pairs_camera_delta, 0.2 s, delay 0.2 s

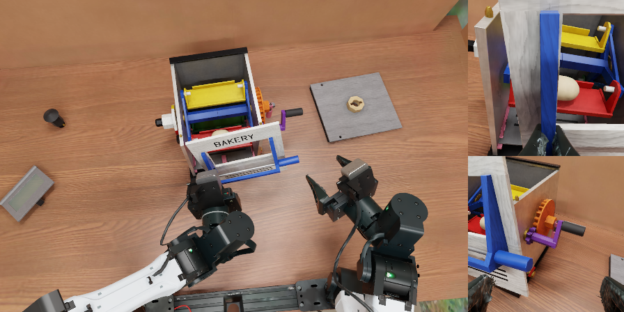R 189 29 706, -49 -68 55, 85 -52 11, 69. L -48 41 768, -9 -81 58, 97 -21 -14, 8. Camera 947, -1 -34 -94

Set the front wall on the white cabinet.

R: position x=+0 y=+0 z=+0 rotation rx=-0.1 ry=+0.0 rz=+0.0 grip=+1 | L: position x=-13 y=+0 z=+22 rotation rx=+5.1 ry=-16.4 rz=+3.2 grip=-8
